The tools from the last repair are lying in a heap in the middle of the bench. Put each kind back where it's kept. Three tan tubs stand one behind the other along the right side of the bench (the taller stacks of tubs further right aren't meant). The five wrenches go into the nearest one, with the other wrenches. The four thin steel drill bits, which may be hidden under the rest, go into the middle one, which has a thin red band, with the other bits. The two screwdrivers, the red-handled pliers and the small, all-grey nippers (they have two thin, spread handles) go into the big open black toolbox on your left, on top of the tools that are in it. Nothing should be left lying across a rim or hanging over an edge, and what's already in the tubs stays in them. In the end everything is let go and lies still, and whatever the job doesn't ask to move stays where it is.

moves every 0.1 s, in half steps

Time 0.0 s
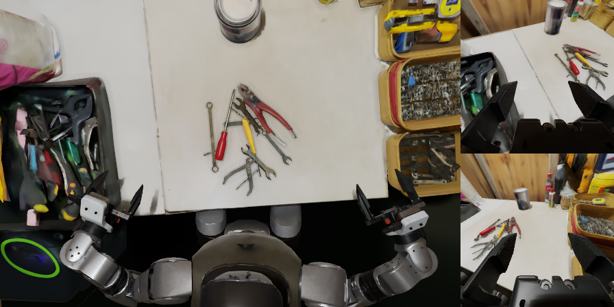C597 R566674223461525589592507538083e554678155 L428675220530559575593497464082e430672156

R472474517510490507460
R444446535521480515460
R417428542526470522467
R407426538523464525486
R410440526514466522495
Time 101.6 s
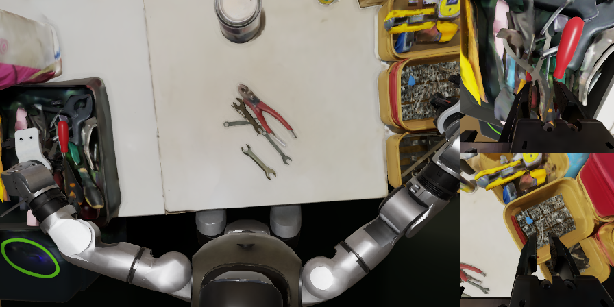C597 R598678266518586548594500466017e566641213 L375694230477596515596520518032e420639198

hold
hold
L501474501
L503448500
L507424496
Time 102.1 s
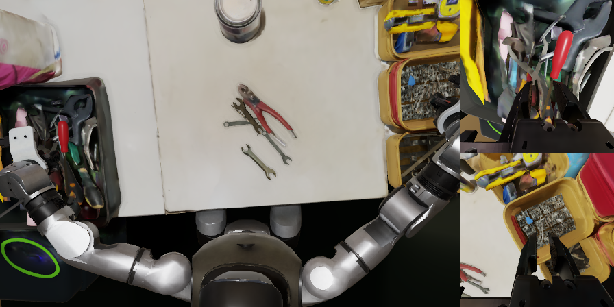C597 R598678266518586548594500466017e566641213 L376688232478596518596518519032e420637198

L513420490494500503500
L511450491494500503500
L503484489492500503500
L501502493493500501500
hold
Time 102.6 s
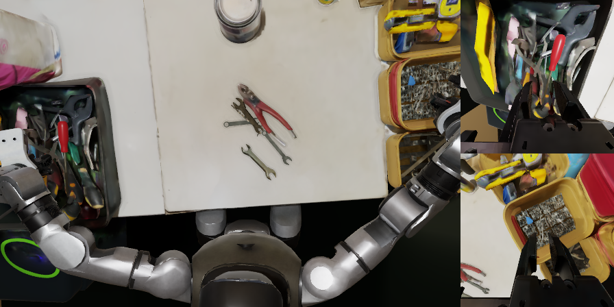C597 R598678266518586548594500466017e566641213 L378679230478596516596519519032e420633196

hold
hold
hold
hold
hold
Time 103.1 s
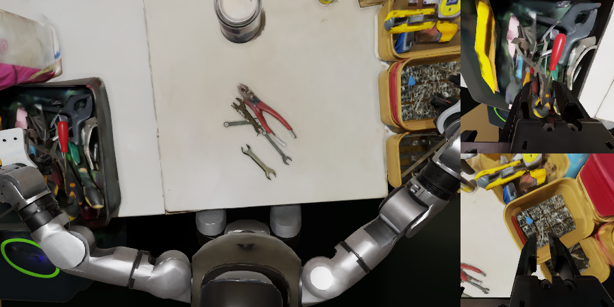C597 R598678266518586548594500466017e566641213 L378679230477596515596520519032e420633196

hold
R480506517504484493521
R461512534508470486521
R440514544511458483512
R428510547514456486500
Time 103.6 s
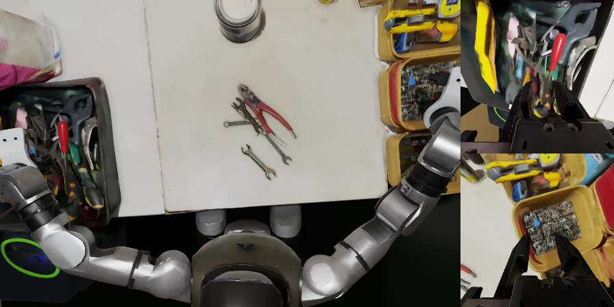C597 R592681271516583553598493482037e567647211 L378680230477596515596520519032e420633196

R425514536514456486500
R418516532514454489500
R417518519513456490500
R421522509511460491500
R436518505510470493500
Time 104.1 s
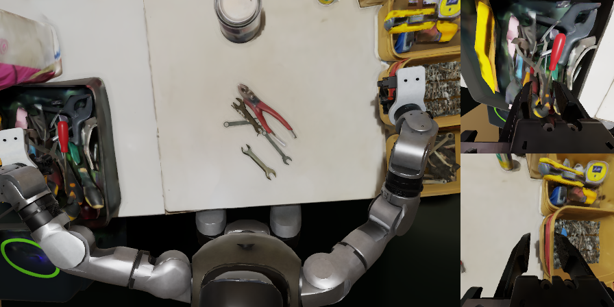C597 R577688274506580560598485511037e568656208 L378680230477596515596520519032e420633196

R439520496510472496500
R438526489506474497500
R433534482504472499500
R433530479506472500500
R435532472506472500500
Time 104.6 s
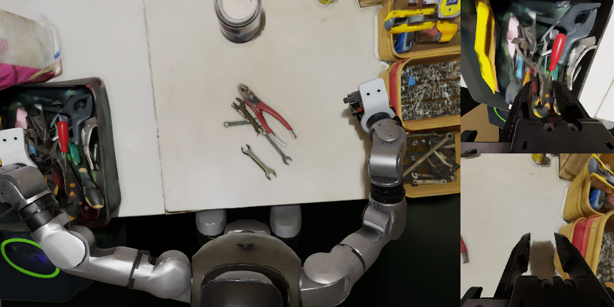C597 R562697270494578562592481533037e567665202 L378679230477596515596520519032e420633196

R432532470504474501500
R452518481504482501500
R453518476503484503500
R452522467503484503500
R439530457503480506500
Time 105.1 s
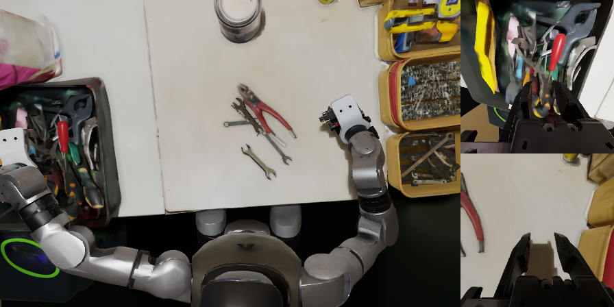C597 R551703264485578561587482546037e567670196 L378679230477596515596520519032e420633196

R456516471504484504500
R457512467504486504500
R451514458503486506500
R441520448501482507500
R457512464503486506500
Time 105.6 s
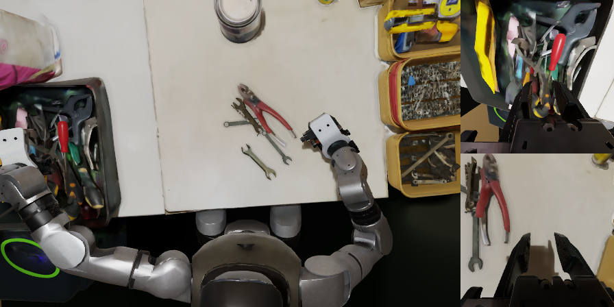C597 R539708254473576559580484557037e566674188 L378679230477596515596520519032e420633196

R457508461503488506500
R454508452501488507500
R447510440502486510500
R461506457501490507500
R460502455501490507500
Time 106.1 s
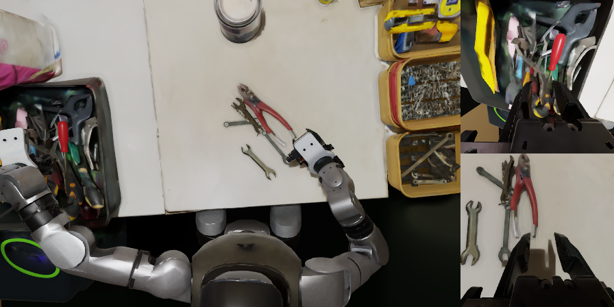C597 R529710244464575556575487565037e565676181 L378679230477596515596520519032e420633196

R457502447500490508500
R450504431499488510500
R464500454500492508500
R466494452500494508500
R466494447499494510500
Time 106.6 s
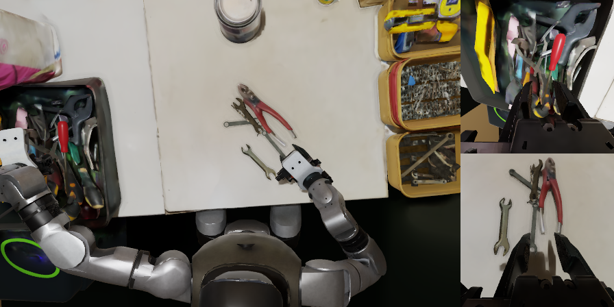C597 R521710232456573552571492570037e564677174 L378679230477596515596520519032e420633196

R461494440497494511500
R467494451499494510500
R477494469499496507500
R480498475499498504500
R481502476497498506500e504494490
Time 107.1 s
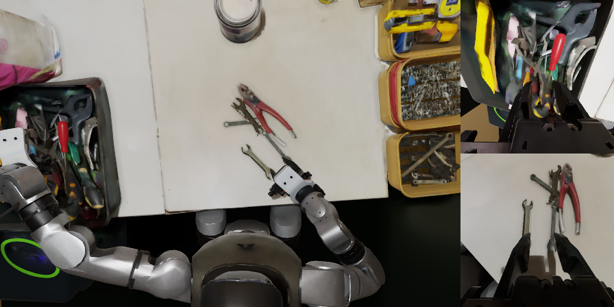C597 R515709225450571551568496573037e564676168 L378679230477596515596520519032e420633196

R480504472494498506500e506492489
R480504475494498506500
R481504476494500506500
R483504478496500507500
R486504480497500506500
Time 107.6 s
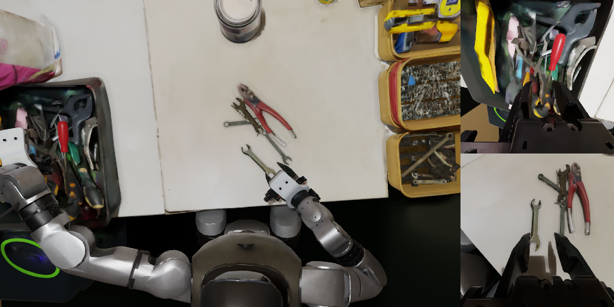C597 R512709221448570549567498574037e564676167 L378679230477596515596520519032e420633196

R486502483497500506500
R489502483
R490502485
R493502487e506494497
R496504490e507492499
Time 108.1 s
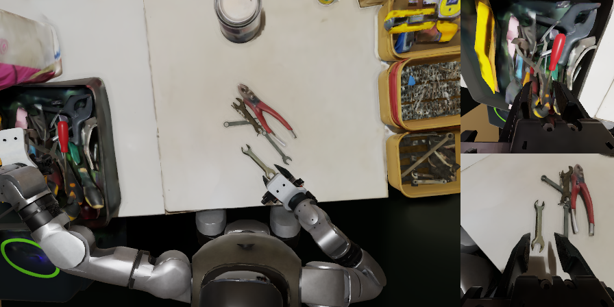C597 R511709220448569550567498574037e564676167 L378679230477596515596520519032e420633196

R496502490496500504500
R496502490496500504500
R498502490
R499502493
R499502496
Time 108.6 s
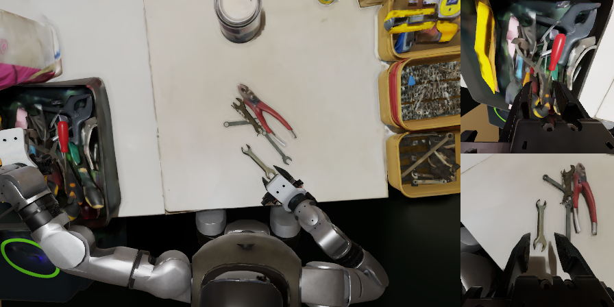C597 R510709219447569549567499574037e565675167 L378679231477596515596520519032e420633196

hold
hold
hold
hold
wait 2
R493510504493506496489
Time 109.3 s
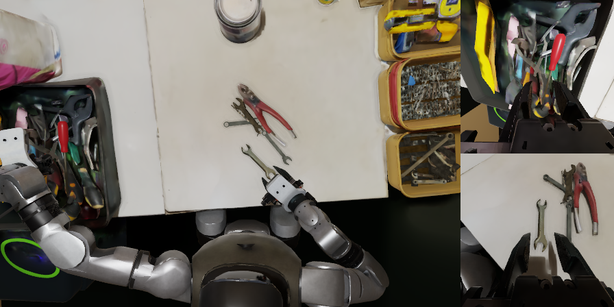C597 R510710219447569549568500574035e564676167 L378679231477596515596520519032e420633196

R487518507487512490489
R482528507483516486493
R484530504481516485500
R487534504487508487500
R490534507491502492500
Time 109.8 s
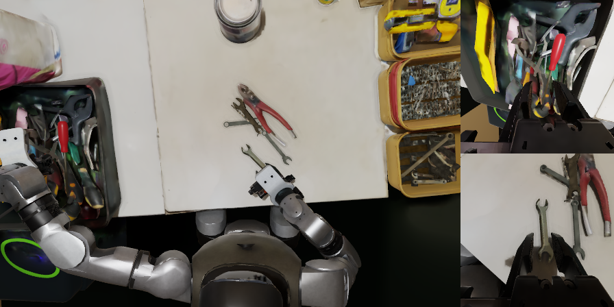C597 R506714222456576547574502567027e553684173 L378679231477596515596520519032e420633196

R492532511497500494500
R487526519e504500524
R487520519e506498523
R485516513
R492514503
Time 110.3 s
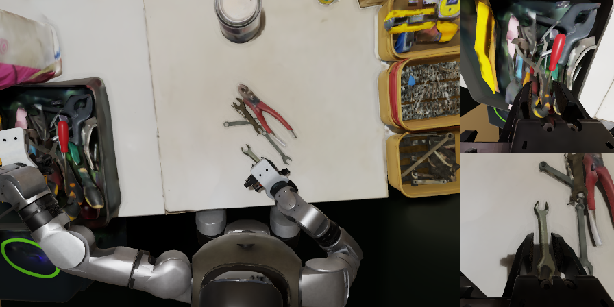C597 R503718225456576548575501567026e554684177 L378679231477596515596520519032e420633196

R500514497
R506512494496500496473
R506512494496500496473
R510512498496500493486
R511512497497500492487
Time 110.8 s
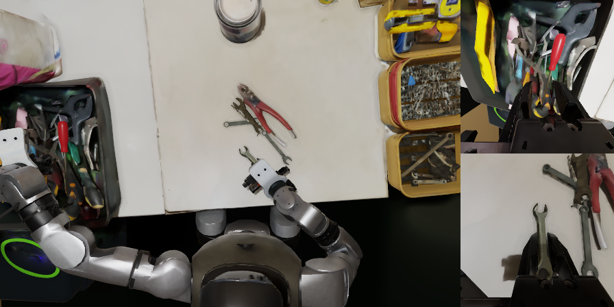C597 R501718225454575547574503567014e554685177 L378679231477596515596520519032e420633196

R511512497497502492487
R511496497499502493490
R511482497497502494490
R510458498
R501438501
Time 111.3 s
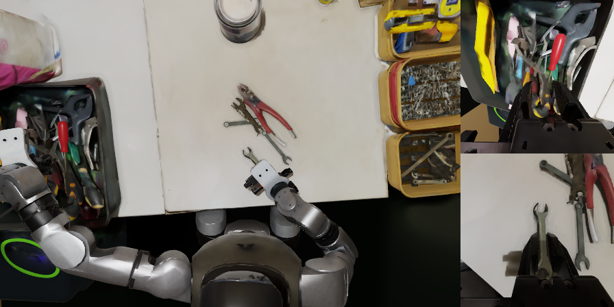C597 R503715224458578546575502566014e552685178 L378679231477596515596520519032e420633196

R499428504
R500436500
R493460490496494501490
R490480487494494506490
R496494496
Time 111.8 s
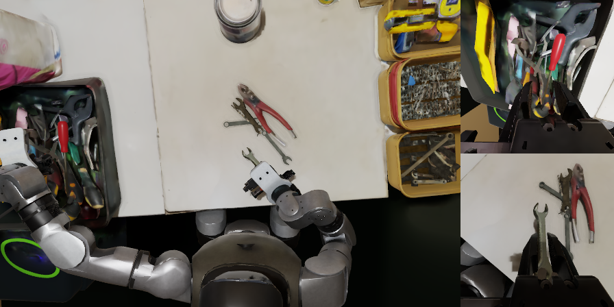C597 R504705225458578546574500567014e551685186 L378679231477596515596520519032e420633196

R496496501
R497496503
R497496506
R499496504
R499496504
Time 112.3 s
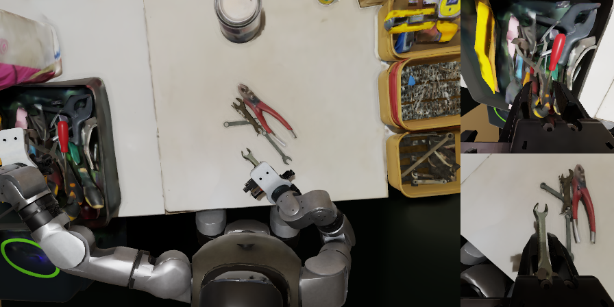C597 R503705225457578546574502567014e551685186 L378679231477596515596520519032e420633196

hold
hold
hold
hold
R519496521499516501490
R539492543500532503490
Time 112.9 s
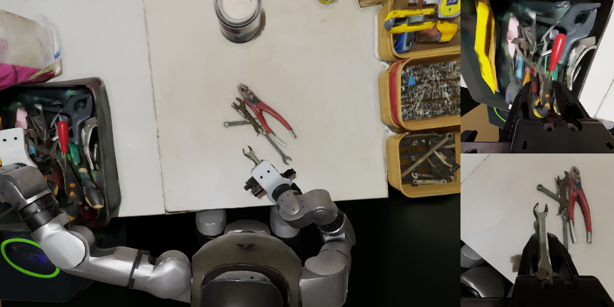C597 R505704227459577548577501564014e551685187 L378679231477596515596520519032e420633196

R557488556501544504490
R563486559503546506490e540478502
R547490541503532503490e542476502
R550490538503530503490
R551486542504532504490
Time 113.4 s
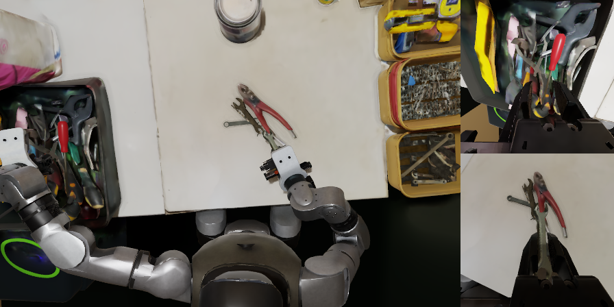C597 R514702235470576558590502544014e557682187 L378679231477596515596520519032e420633196

R553488538504530501490
R560488536504532499490
R567486537506534500490e524484496
R565488533503532500490e524482496
R570484532506532500490
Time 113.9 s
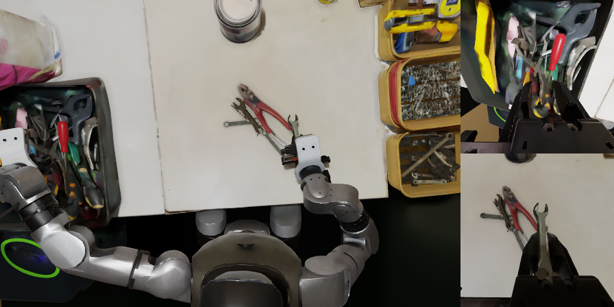C597 R528699244486573566598501520014e562679187 L378679231477596515596520519032e420633196

R572480532507534501490
R572480532506532500490
R575478529506532500490
R581476526507534499490
R577474525508532500490
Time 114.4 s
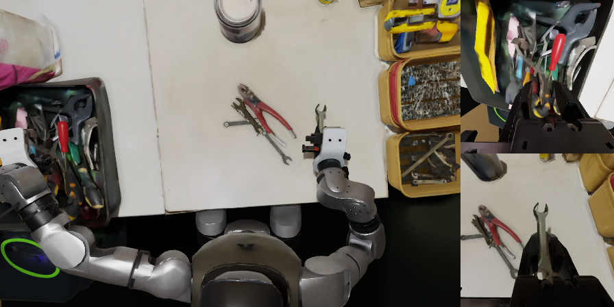C597 R540696250499571571600501501014e564677186 L378679231477596515596520519032e420633196

R579474522508534500490
R585472519508534500490
R582472516508532500490
R585470513508534500490
R586468509508534500490
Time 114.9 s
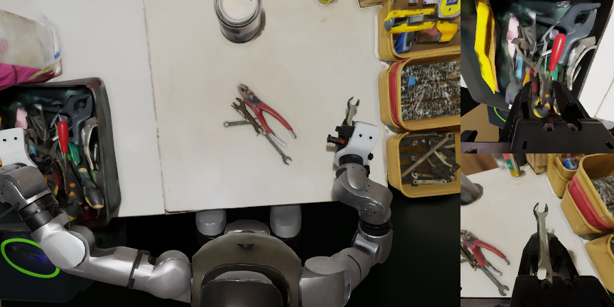C597 R557691254516567573597502476014e566675185 L378679231477596515596520519032e420633196

R582468508508534500490
R585470502508534500490
R589470500509536503490
R585472496507532501490
R585476491506534503490
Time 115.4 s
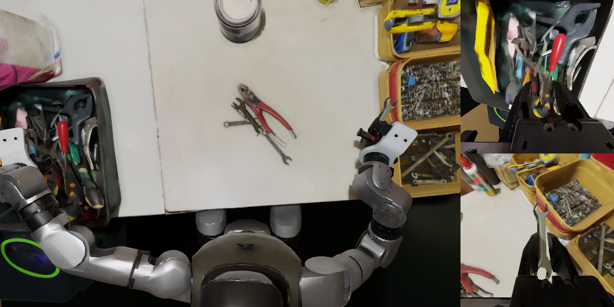C597 R573686254532564570589505455014e569672184 L378679231477596515596520519032e420633196

R589480486504536504490
R580482486504532504490
R582486479503534506490
R583490472503536508490e501500499
R573490477503532506490e499502501
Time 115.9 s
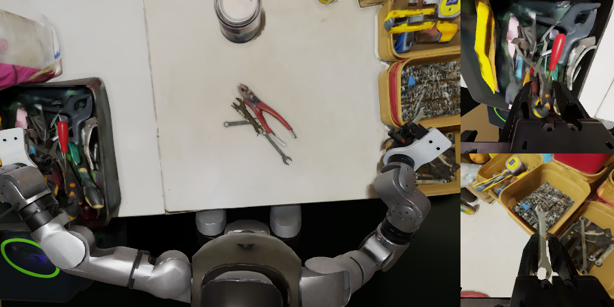C597 R588685250543566561576511435014e570671183 L378679231477596515596520519032e420633196

R573494471501532507490
R579498465501536507490
R570498468500532506490
R569500464500534508490
R573506457499536510490
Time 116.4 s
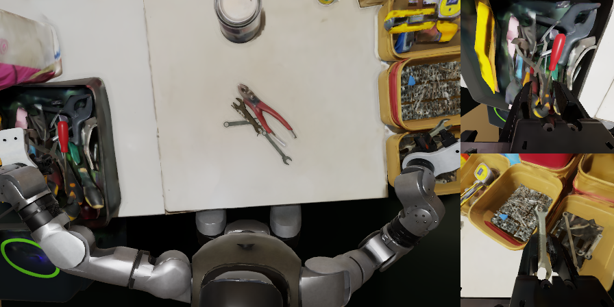C597 R599687245549570552561515422014e570671183 L378679231477596515596520519032e420633196

R562502463500530508490
R558512461500530508490e496504507
R560522458500532511490e494508509
R551522463499528510490
R539534471499520504490
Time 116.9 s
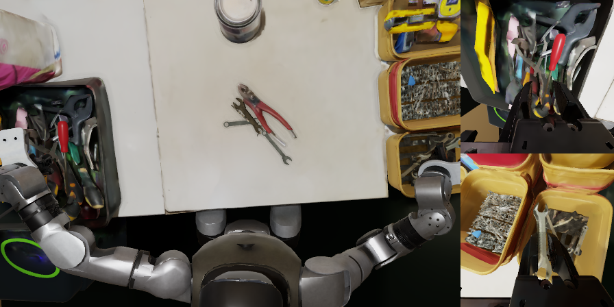C597 R610693237552576539539520410014e569673183 L378679231477596515596520519032e420633196

R527550484500514503490
R528558486500514503490
R521552487499510499490
R517542489499506496490
R513534493499502493490
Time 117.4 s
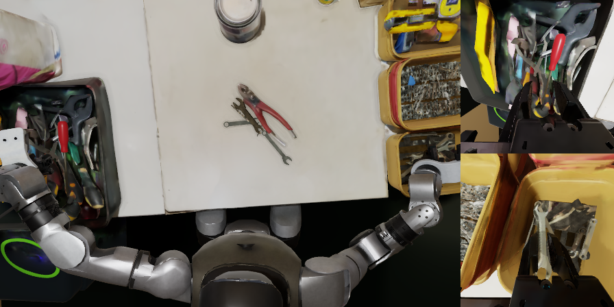C597 R612706235551578536533521408014e566676182 L378679231477596515596520519032e420633196

R514524494499502493490
R514518494500502494490
R511508494
R511504494500500494490
R511504494499500493490
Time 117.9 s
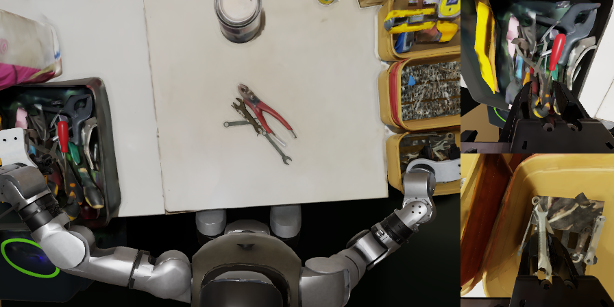C597 R612711235551578537533521408014e565677181 L378679231477596515596520519032e420633196

R511506494499500493490
R511506494
R511506494
R511504494
R510500493
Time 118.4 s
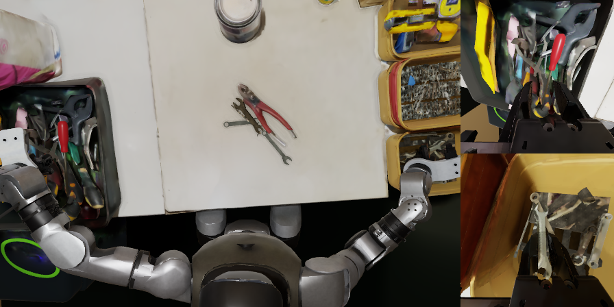C597 R612713235552577537534521408014e564677181 L378679231477596515596520519032e420633196

R513494493
R511492494499500496515
R511492494499500496515
R511492494499500496512
R510494496
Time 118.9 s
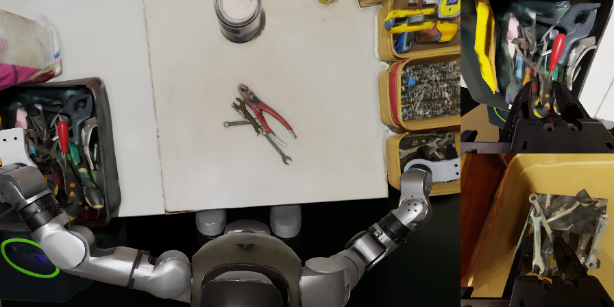C597 R613713234553577537534521408027e564677180 L378679231477596515596520519032e420633196

R507496496
R504498499
R501498499
hold
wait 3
R500464503
